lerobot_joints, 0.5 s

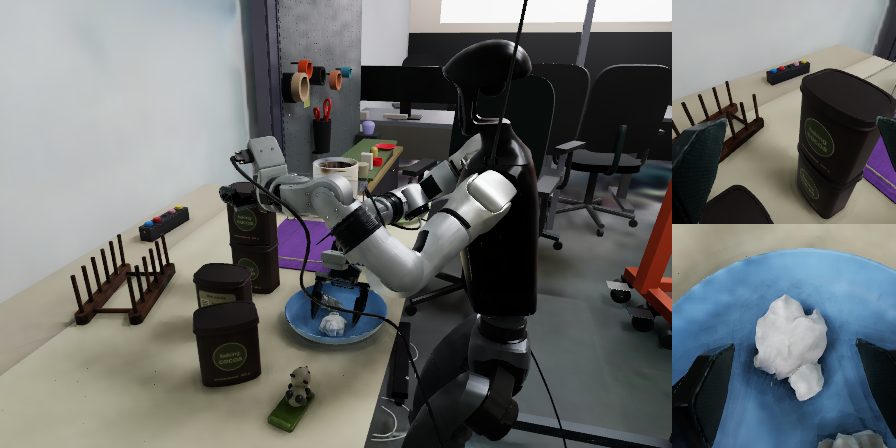R joints -65 -1 59 20 32 45 21, 236 183 25, 2 75 -66, 100 -3 0, 72. L joints -46 56 13 -3 -47 54 -32, 396 186 258, 81 -56 -19, -57 -82 2, 85. Camera -10 859 506, 31 -87 -38, -94 -34 0
{"right_j1.pos": -64.6, "right_j2.pos": -0.7, "right_j3.pos": 58.8, "right_j4.pos": 19.9, "right_j5.pos": 32.2, "right_j6.pos": 45.2, "right_j7.pos": 21.4, "right_grip.pos": 84, "left_j1.pos": -46.5, "left_j2.pos": 56.3, "left_j3.pos": 13.5, "left_j4.pos": -2.9, "left_j5.pos": -47.3, "left_j6.pos": 54.2, "left_j7.pos": -31.8, "left_grip.pos": 99}

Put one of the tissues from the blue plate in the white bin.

{"right_j1.pos": -64.8, "right_j2.pos": 1.6, "right_j3.pos": 60.0, "right_j4.pos": 25.2, "right_j5.pos": 30.9, "right_j6.pos": 41.5, "right_j7.pos": 22.9, "right_grip.pos": 35, "left_j1.pos": -46.5, "left_j2.pos": 56.3, "left_j3.pos": 13.5, "left_j4.pos": -2.9, "left_j5.pos": -47.3, "left_j6.pos": 54.2, "left_j7.pos": -31.8, "left_grip.pos": 99}
